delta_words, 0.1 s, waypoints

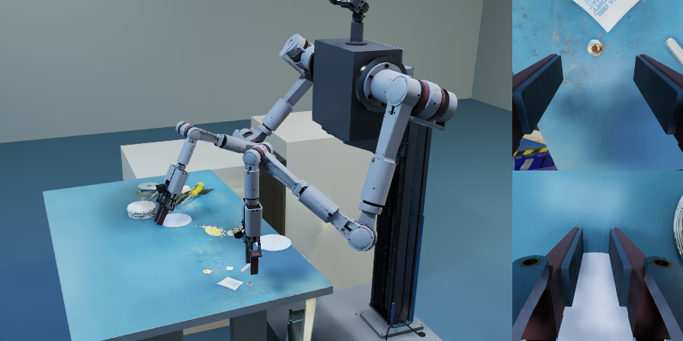R -333 865 1879, -39 89 -23, -51 0 86, 20. L -12 824 1483, 0 100 0, -21 0 98, 54. Camera 883, 0 34 94, 100 0 0

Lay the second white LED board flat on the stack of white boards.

R right 27 down 2 away 17 tipright 1 open 1 L right 0 tipaway 0 open 1
